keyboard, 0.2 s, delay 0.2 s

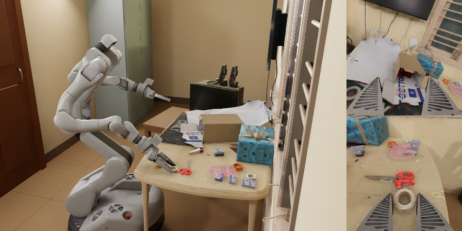R -7 871 1532, 76 65 -11, -14 0 -99, 62. L -28 648 2096, 94 32 -11, -1 -30 -95, 119. Camera 894, 0 34 94, 100 0 0

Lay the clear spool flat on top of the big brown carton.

R> r1 x16 L> x1
